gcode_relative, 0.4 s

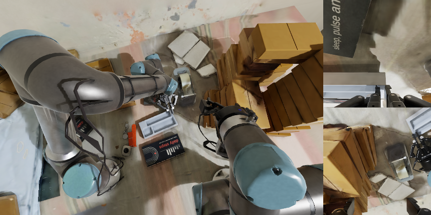R 281 -174 331, 70 -12 -71, 18 98 1, 87. L 350 -13 26, -74 -38 -55, 46 -89 0, 10. Camera 81 2 761, 37 5 -93, 7 -100 -3

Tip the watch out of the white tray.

T1 G91 G1 X0.0 Y0.0 Z0.0 A0.0 B0.0 C0.0 S87.0
T2 G91 G1 X0.1 Y-0.1 Z-3.7 A0.0 B0.0 C0.0 S0.0
